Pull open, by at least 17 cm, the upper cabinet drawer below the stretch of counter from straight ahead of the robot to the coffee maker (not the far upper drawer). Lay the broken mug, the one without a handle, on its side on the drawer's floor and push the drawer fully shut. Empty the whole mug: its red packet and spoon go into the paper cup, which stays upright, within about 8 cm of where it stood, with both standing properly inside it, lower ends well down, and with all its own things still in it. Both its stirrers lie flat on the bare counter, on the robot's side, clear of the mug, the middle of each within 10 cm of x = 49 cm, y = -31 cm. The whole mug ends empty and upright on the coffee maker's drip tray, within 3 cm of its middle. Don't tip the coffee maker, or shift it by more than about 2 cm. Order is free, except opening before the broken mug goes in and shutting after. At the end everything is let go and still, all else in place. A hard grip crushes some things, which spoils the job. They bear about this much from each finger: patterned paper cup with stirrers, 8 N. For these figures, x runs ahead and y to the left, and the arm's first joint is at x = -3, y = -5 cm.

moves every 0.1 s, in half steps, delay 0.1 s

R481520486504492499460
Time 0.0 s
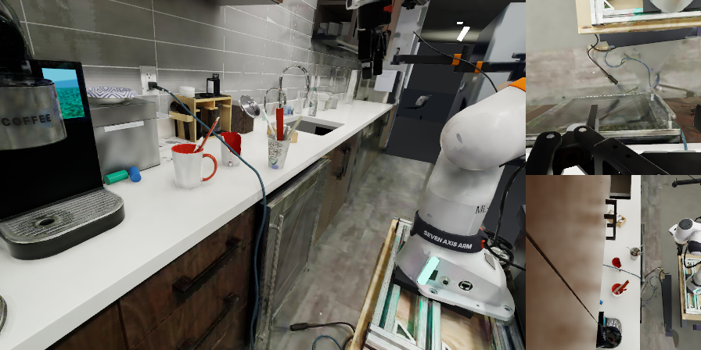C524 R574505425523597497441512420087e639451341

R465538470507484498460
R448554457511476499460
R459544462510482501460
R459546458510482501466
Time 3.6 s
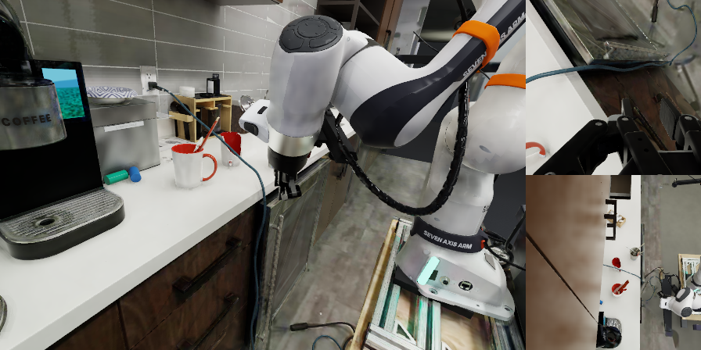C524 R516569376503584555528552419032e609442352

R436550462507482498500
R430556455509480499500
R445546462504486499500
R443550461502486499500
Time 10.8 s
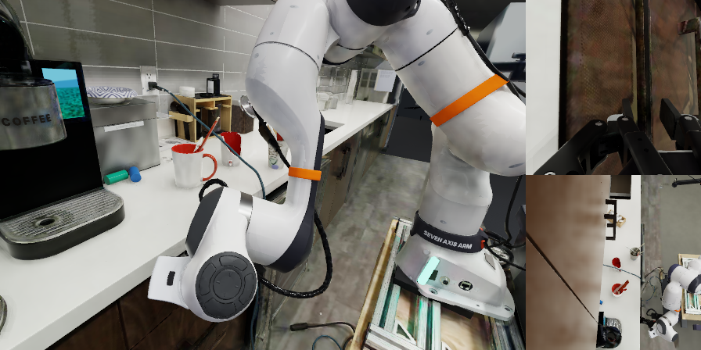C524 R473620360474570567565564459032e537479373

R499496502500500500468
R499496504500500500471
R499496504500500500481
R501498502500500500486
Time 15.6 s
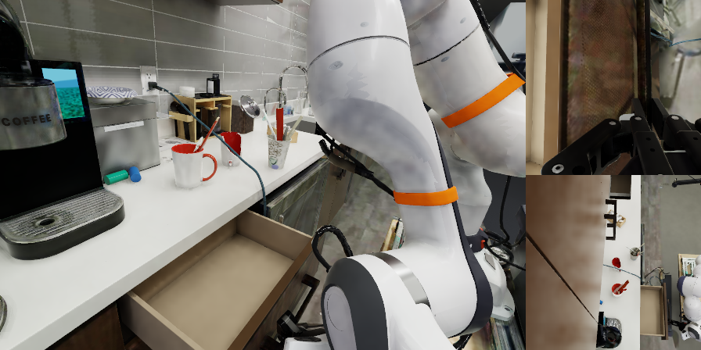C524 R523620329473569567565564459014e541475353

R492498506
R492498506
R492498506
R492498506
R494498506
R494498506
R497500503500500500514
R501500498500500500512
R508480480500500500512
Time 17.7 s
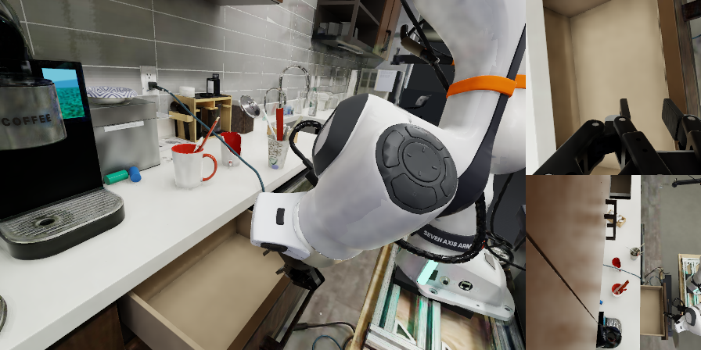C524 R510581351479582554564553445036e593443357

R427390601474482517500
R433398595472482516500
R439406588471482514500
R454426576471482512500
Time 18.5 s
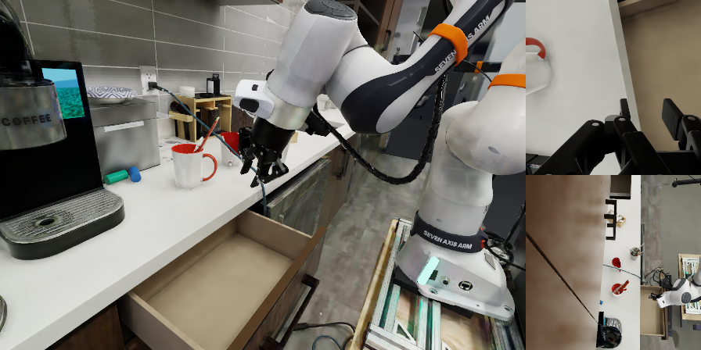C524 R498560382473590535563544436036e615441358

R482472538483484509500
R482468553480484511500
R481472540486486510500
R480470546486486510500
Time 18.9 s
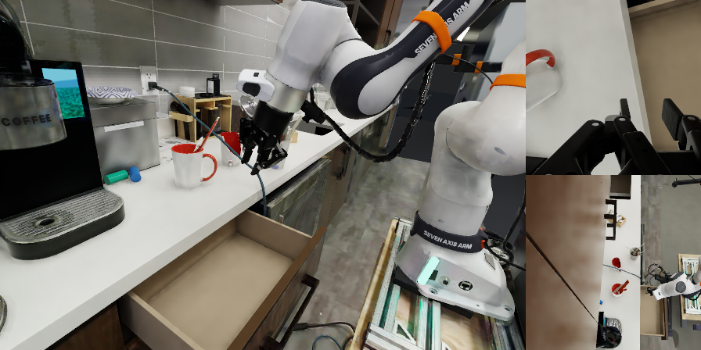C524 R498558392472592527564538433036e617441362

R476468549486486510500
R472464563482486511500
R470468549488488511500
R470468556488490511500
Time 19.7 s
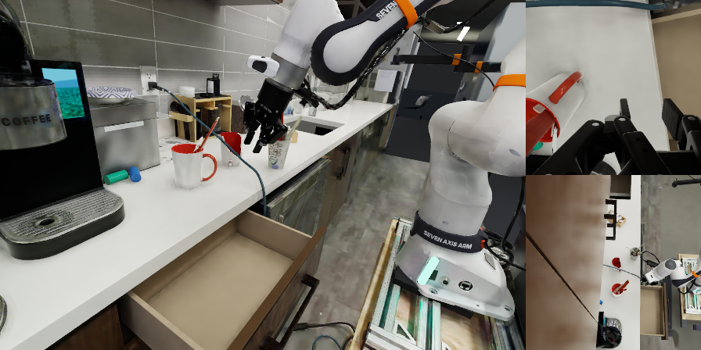C524 R498551411467594509565530430036e620441372

R467482574491490503500
R467482586487490502500
R467484574493492502500
R465486581493492502500
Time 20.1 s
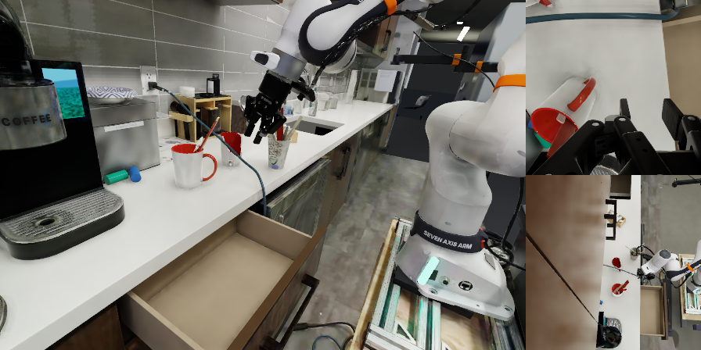C524 R498549421466594501565524428036e618441377

R463488587491492503500
R463490600489492503500
R467492588495492503500
R465494594496492501500
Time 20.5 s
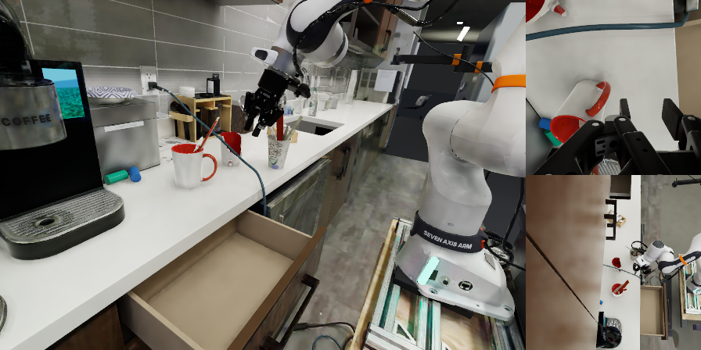C524 R496547431464593491566519427036e613441381

R462498595496492501500
R458498609494494500500
R464500596
R464504604499494498500
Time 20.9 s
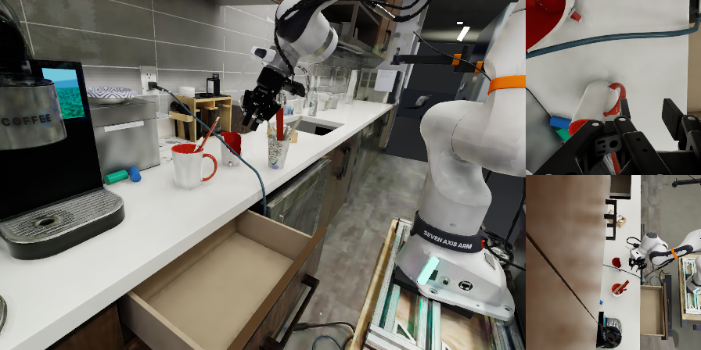C524 R494546441462591482567513427036e604442383

R461508605497494497500
R461510620495494496500
R467512607504494495500
R467518613504494493500
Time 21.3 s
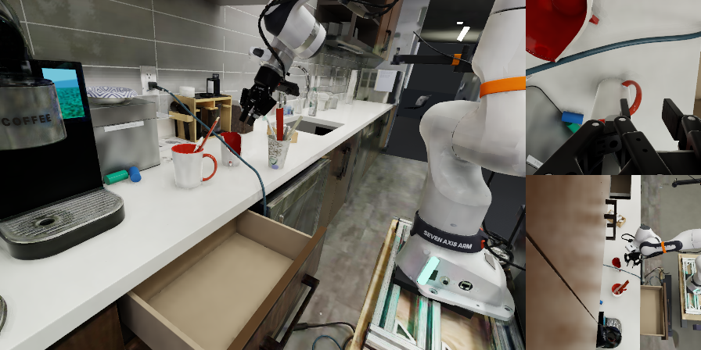C524 R490545451460588473567508426036e590444384

R469524616500494492500
R469524627498494493500
R477528614502494492500
R477534614500494492500
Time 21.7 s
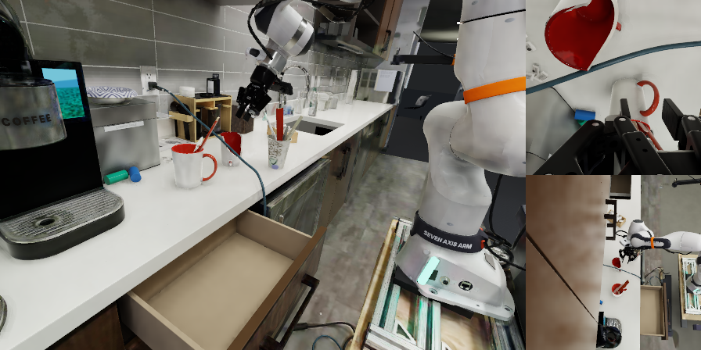C524 R487544464460585467568504427036e573451388

R472536613496494493500
R470534616494494492500
R478536606499494491500
R480540599499494491500
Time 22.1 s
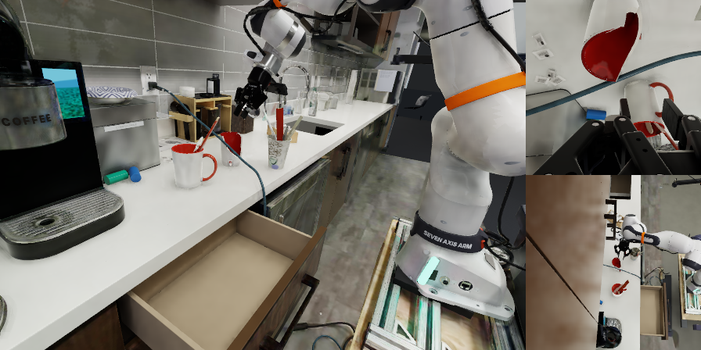C524 R484545474460583461569500428036e563459396

R480538586500494492500
R480536580500496492500
R484534572502496492500
R486532565502498492500
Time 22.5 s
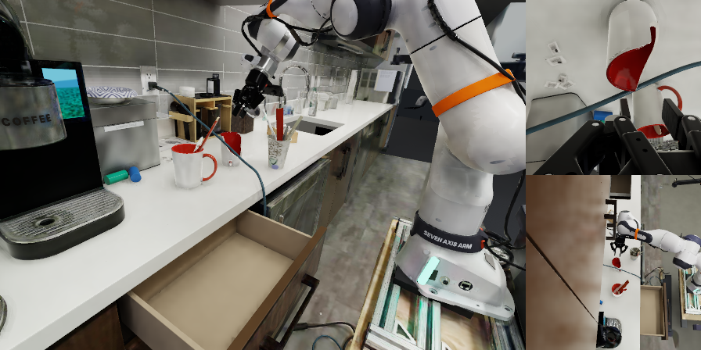C524 R482547482460581457571497430036e559468405

R488530559502500492500
R490530553502500492500
R491528550501502490500
R492530548501502490500
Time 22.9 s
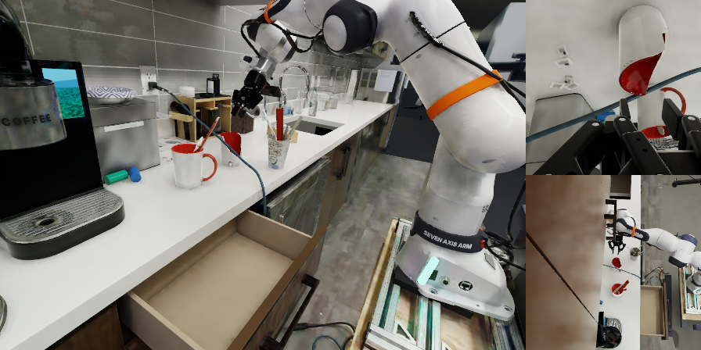C524 R481547486461580454572496431036e557474411

R492530548501504490500
R493530544503504490500
R495530538505504491500
R497528530505504491500
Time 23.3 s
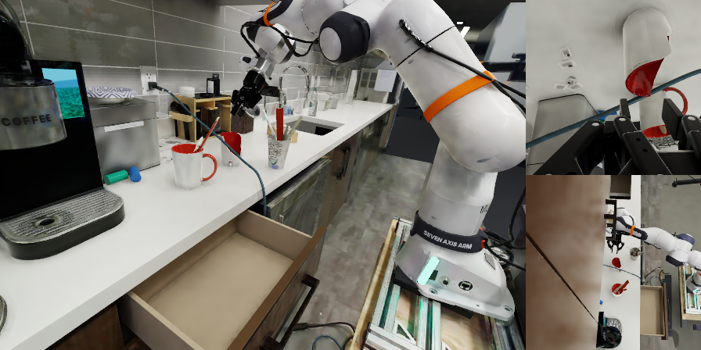C524 R480547488461580453573495431036e557477414

R496528526504504493500
R497526524504504493500
R499526525504504493500
R499524523504504493500
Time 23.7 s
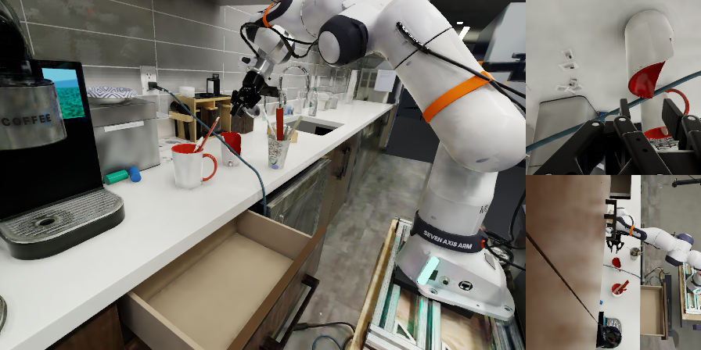C524 R480549490462580454572494431036e557479415

R500520519504502495500
R500512515
R500504508
R499500504
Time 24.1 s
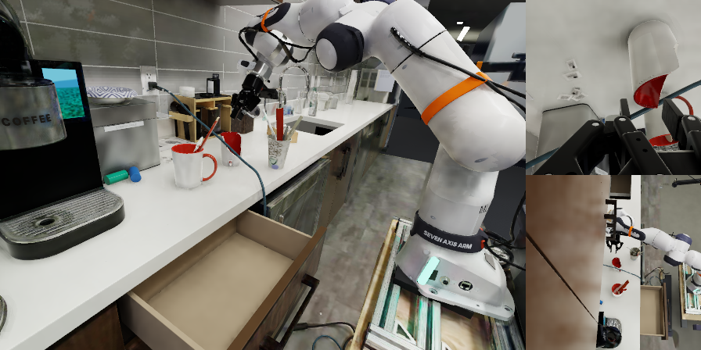C524 R480551492463581454571493430036e556481417

hold
hold
hold
hold
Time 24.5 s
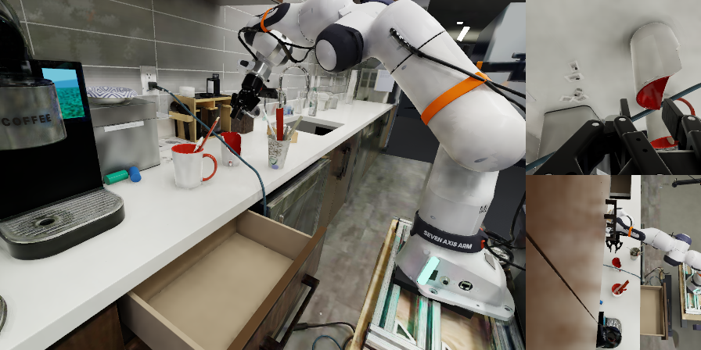C524 R480551492464582455571493430036e556481417

R503498497
R501498496
R501498496
R501498496
R501498496
R489510474500502500500
R478522449
R469542438
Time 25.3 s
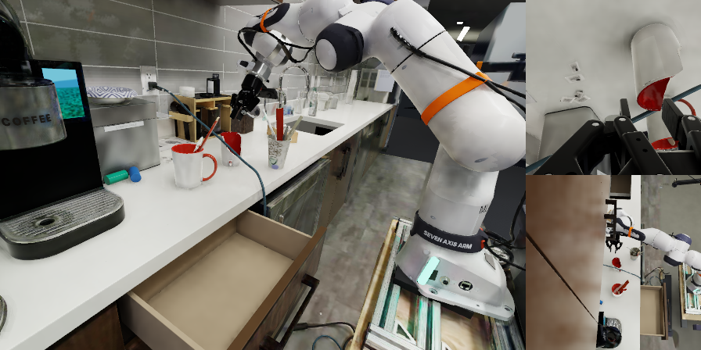C524 R478552491464582456571494430036e555481415

R469552438
R479546454
R490542465
R497534476
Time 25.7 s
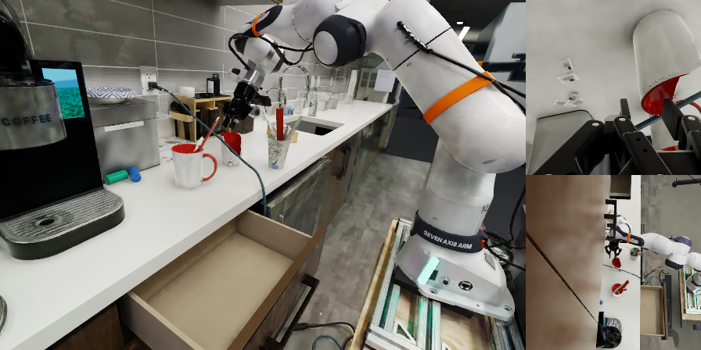C524 R473560483464582456571493430036e553479411

R498526480
R498518485
R498514487
R498510487
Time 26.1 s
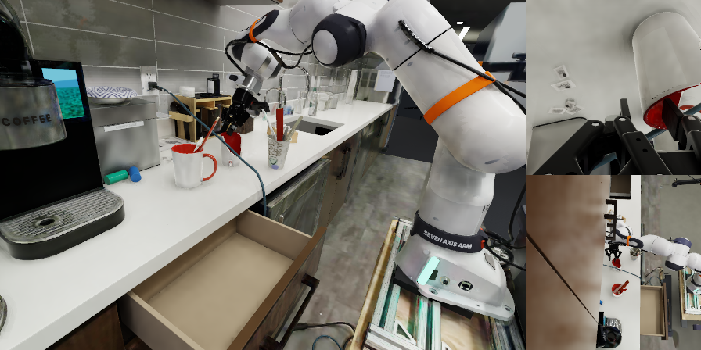C524 R472565481465582455570492429036e552479410

R497510489
R495512488
R495512488
R497512489
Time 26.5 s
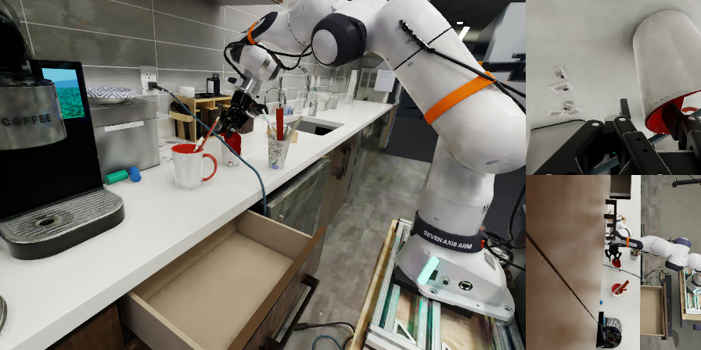C524 R471567479465582455570492429036e551480409

R499508491
R501502496
R502500499502500507500
R502498499502500507500
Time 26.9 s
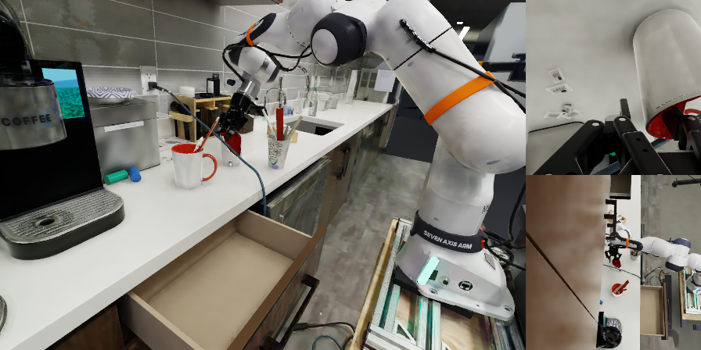C524 R470568479465582456570492429036e551479409

R502496499
R499494496
R499496498
hold
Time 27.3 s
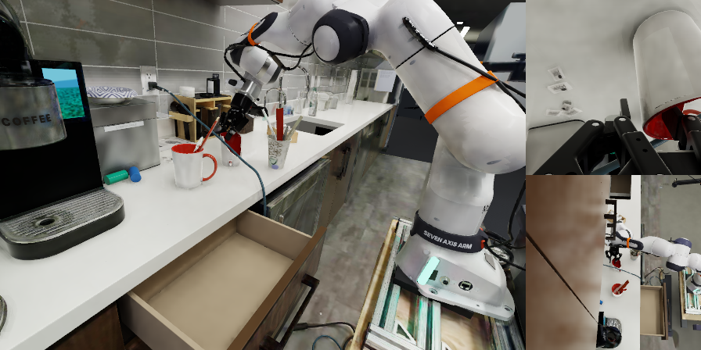C524 R471567478462582456570494429036e551478408

hold
hold
R501502504
R501502504
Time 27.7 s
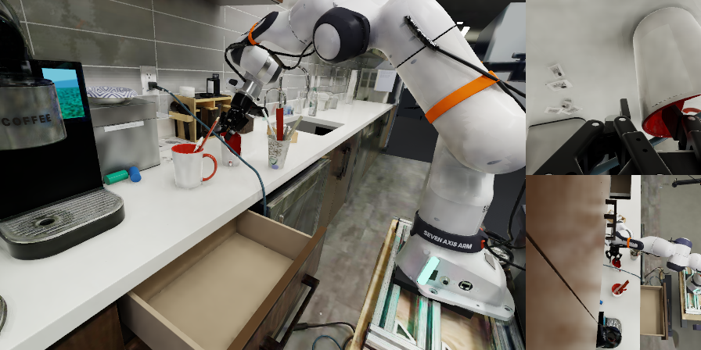C524 R471567478462581456570494429036e552478408

hold
hold
hold
hold
R498502501501498498464
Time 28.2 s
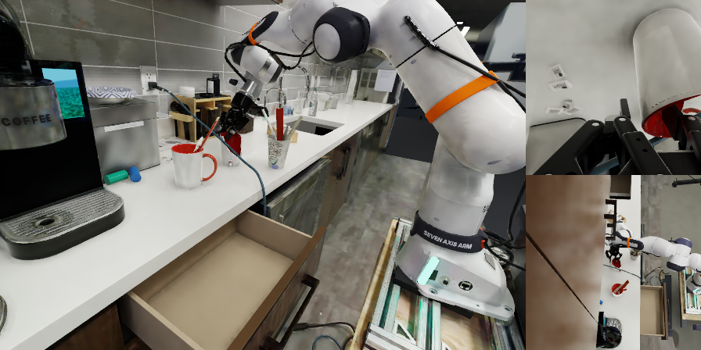C524 R471567478462582456570494429036e552478408

R498502501501498498464
R499502502501500498467
R499502502501500498477
R501502504499500498486
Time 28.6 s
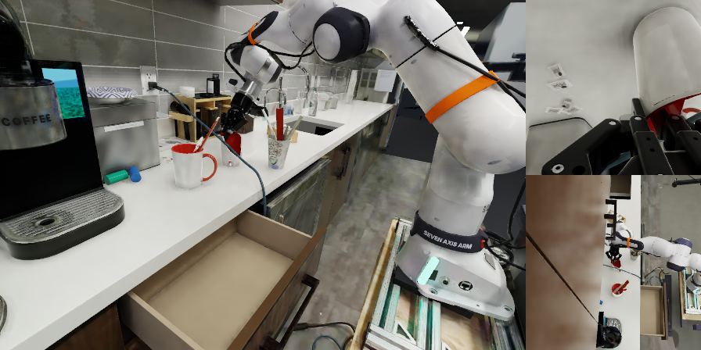C524 R471567478462582456570494429010e551478407

R499502502499500498490
R499502502499500498490
R499502502499500498490
hold
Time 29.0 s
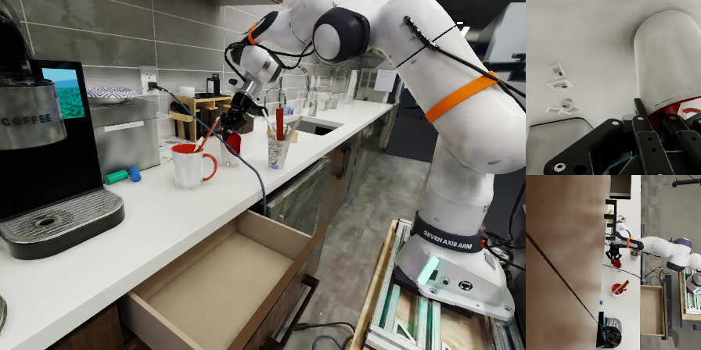C524 R470567478462582456570495429010e551478407

hold
hold
R504502501
R522476505
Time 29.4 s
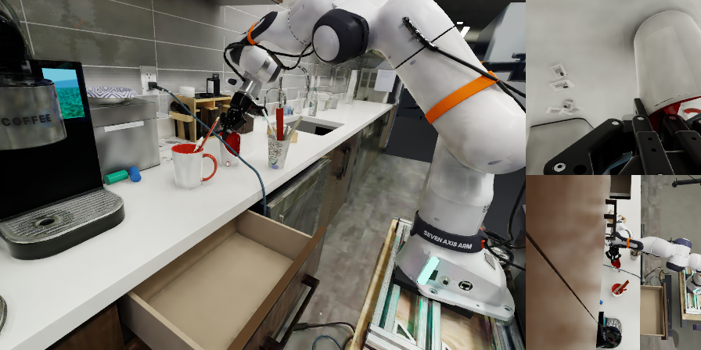C524 R470567479463582456570494429010e551478408

R539448508
R557418497497504497490
R566388483494508494490
R563364444489520488490
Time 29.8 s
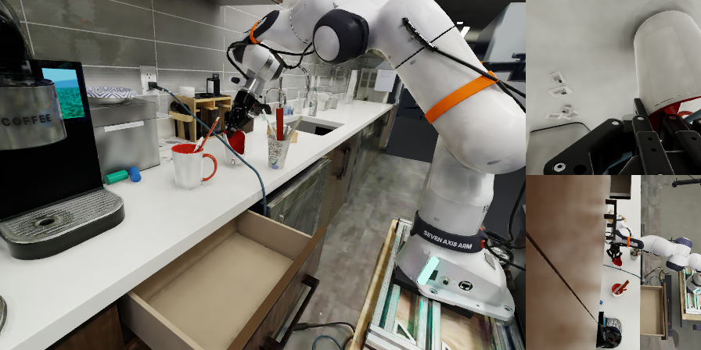C524 R476563481466583457569491428010e553475407

R561352410484528485490
R542386410485522489490
R538398390483526488490
R541412381480530483490
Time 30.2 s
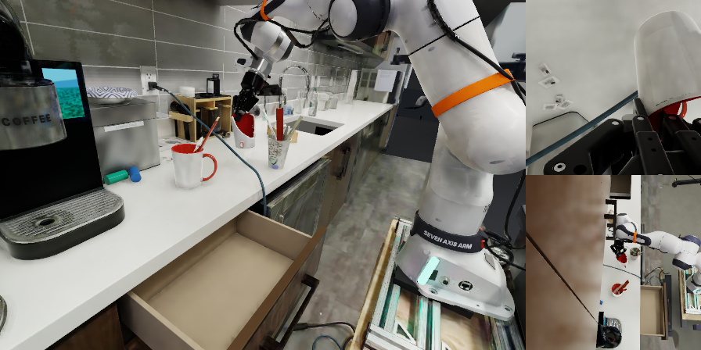C524 R483545473469585457557480420010e560464400

R541424374479534479490
R536430371479534479490
R528442389483528486490
R523456390483530486490
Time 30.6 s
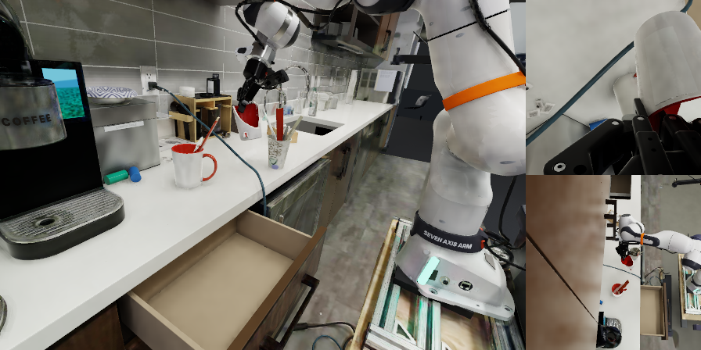C524 R486537461473585454542467415010e566456393

R523470390484532483490
R520480408487526488490
R518490401485528487490
R518498395486532485490
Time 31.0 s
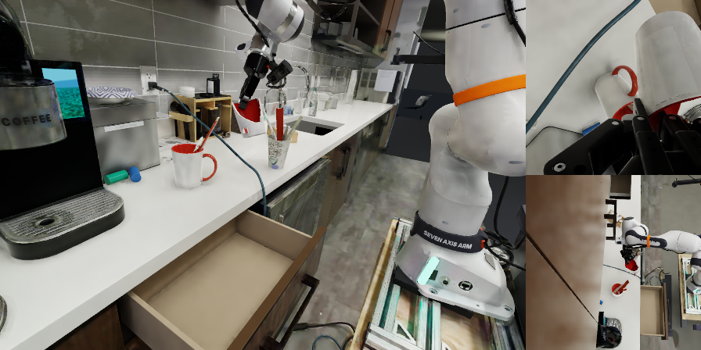C524 R488535449476584452523457413010e573450388

R518500407487526488490
R519504399487526488490
R519508391486528485490
R517506403487524488490
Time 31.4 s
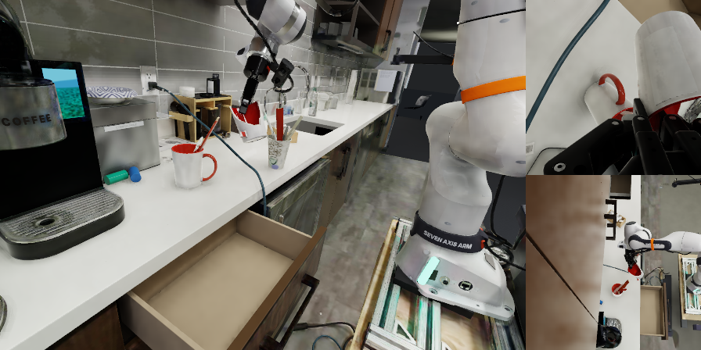C524 R489538440478584450507451413010e578448385

R516506394485526487490
R517508390486528485490
R515504402489524488490
R517512396487524488490
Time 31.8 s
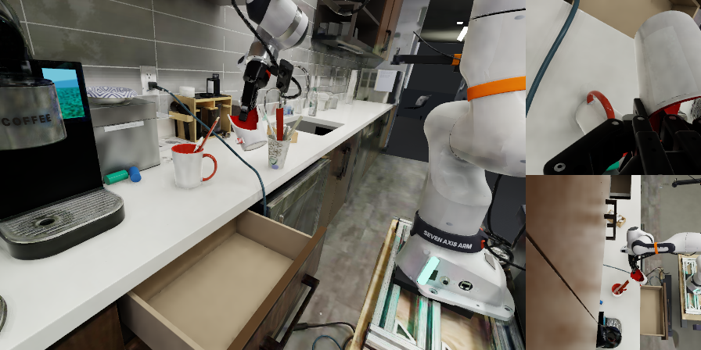C524 R490541429480583448490445417010e583446384

R518520393486526485490
R520522401487524488490
R520532401488524486490
R519538399488526486490
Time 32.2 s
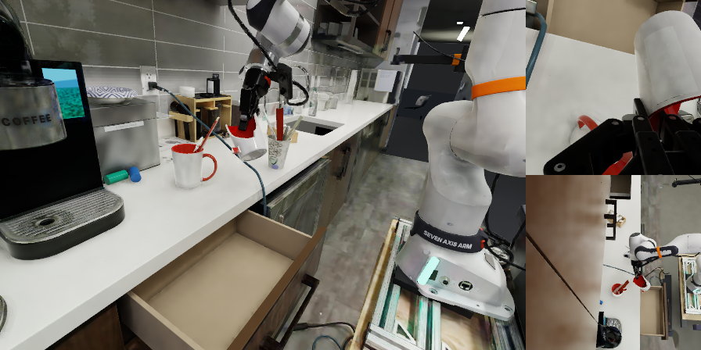C524 R492546419482581445474442423010e586444382

R517542398488526486490
R516546394487526488490
R514548393485528489490
R514548393485528489490
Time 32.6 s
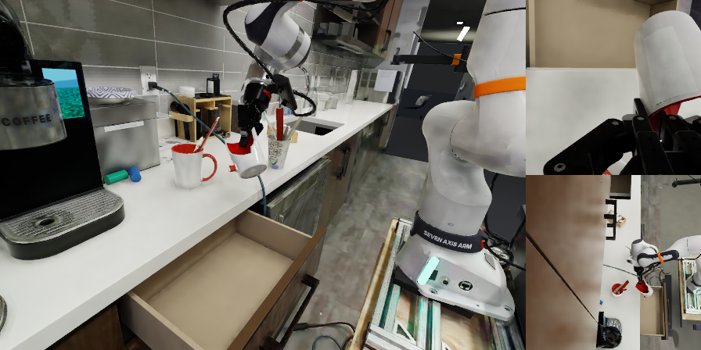C524 R494556409484581443458442430010e587444381

R514546393485528487490
R514546393486530485490
R513544397486528485490
R513544397486528485490
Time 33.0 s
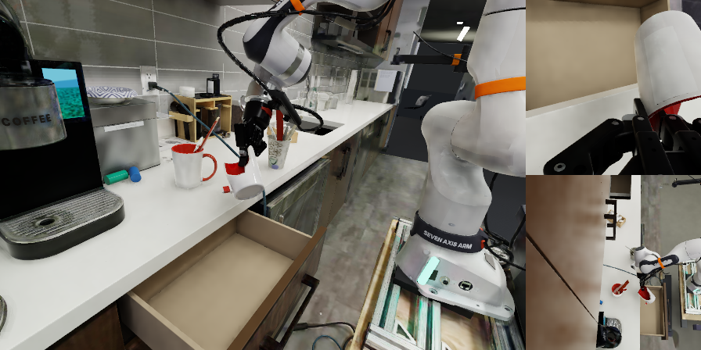C524 R495565397484578440443443441010e586444380

R515548398486528485490
R515548404486528483490
R517552405487528481490
R517552403487528481490
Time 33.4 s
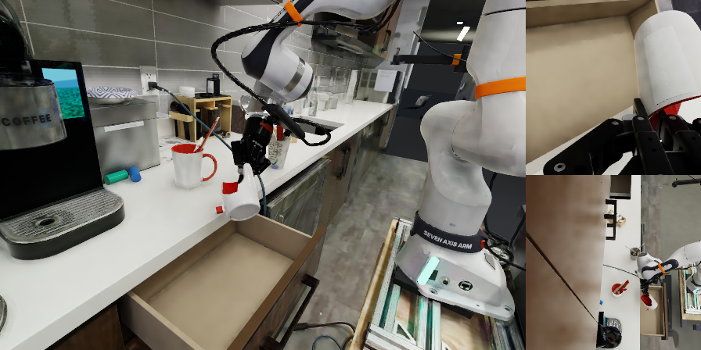C524 R496574384483575436429446456010e583444378

R516550409487528481490
R514550406487528481490
R512550405488528479490
R511546409489526480490
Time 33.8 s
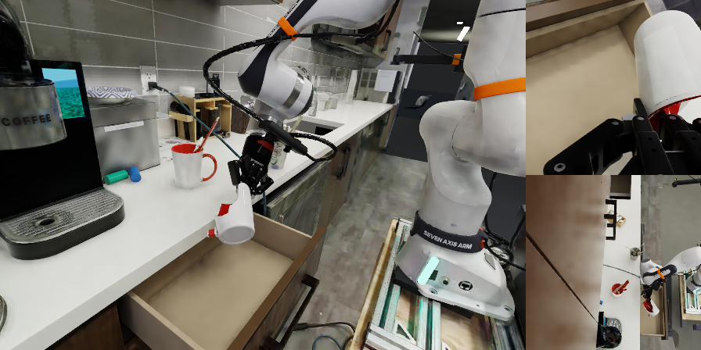C524 R496581374482572434419451468010e579446376

R507548408489526480490
R504548407488528479490
R502546413489526480490
R502556419491524481490
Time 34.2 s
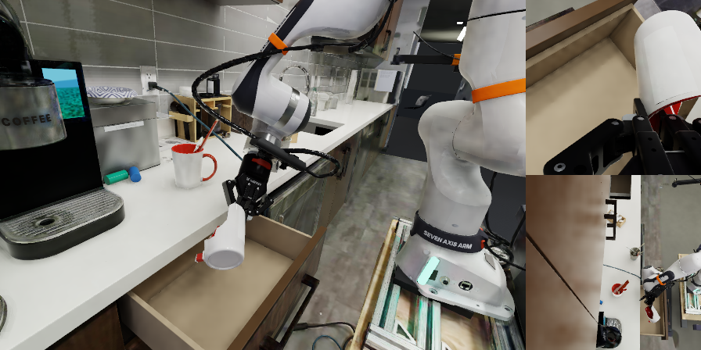C524 R495588363480570431411458483010e572448373

R502566425493522481490
R504558440494518486490
R503568455497512489490
R502576467499510491490
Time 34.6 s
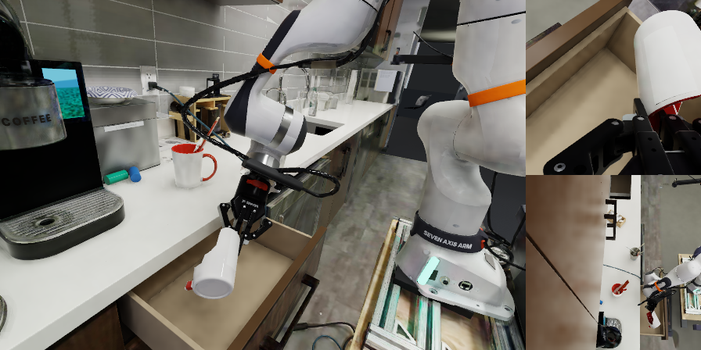C524 R494597354479568430407465494010e564452370

R501570475499506496490
R506578481
R507580485
R508576488
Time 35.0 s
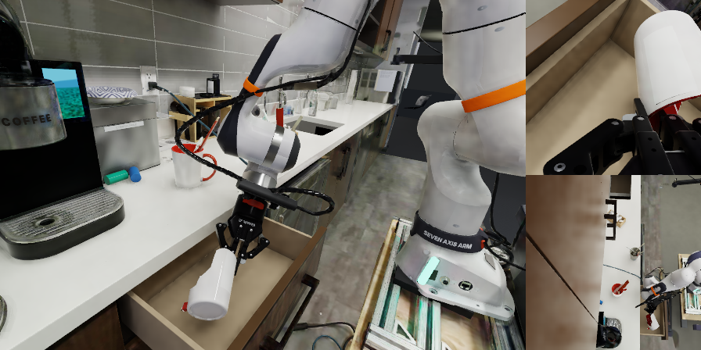C524 R493611352479569431405468497010e554460368

R507552490
R507542490
R506530487
R507524485
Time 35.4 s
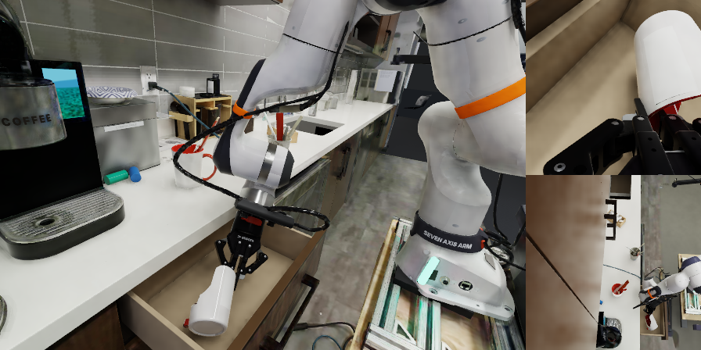C524 R493620353480570431405469496010e547466367

R509518486496498505490
R509514484
R509510484
R509508484496500505490
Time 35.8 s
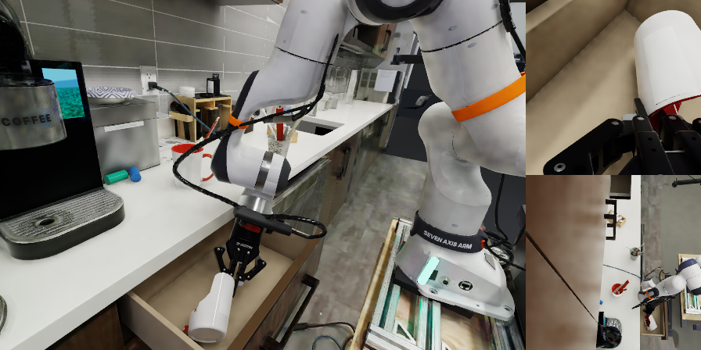C524 R493624353480570431405469496010e544469367

R509506484496500505490
R511506485496498505490
R512504487
R514504488
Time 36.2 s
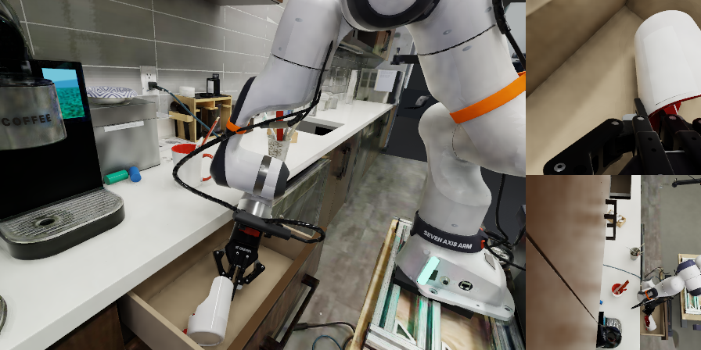C524 R492625352479569430405468497010e543471367

R516502488
R516502488
R516502488
R516502488
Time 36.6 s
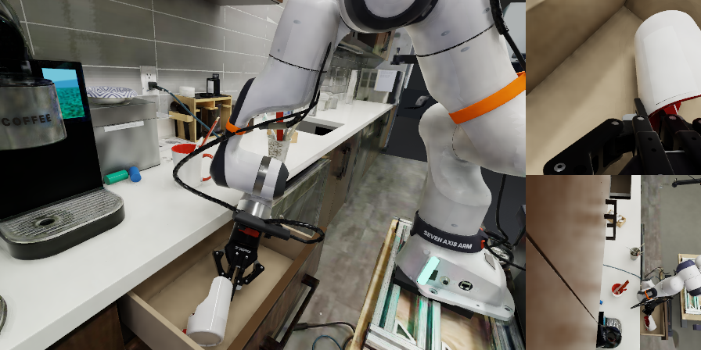C524 R492626352479568430405468497010e542472368

R517502491
R519500493
R515500498
R513498500
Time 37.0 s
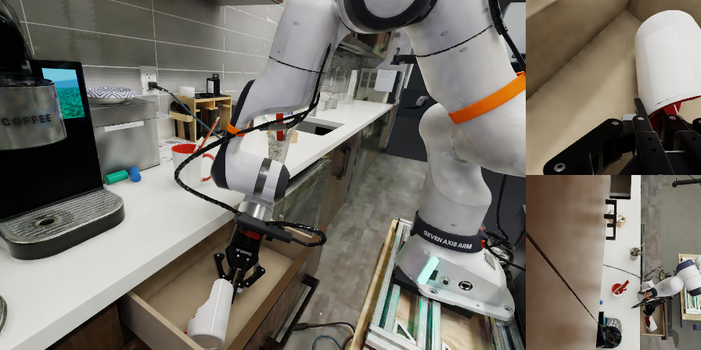C524 R493626351478567429406466497010e542472368

R510498501
R510498503
R506496502
R503496503
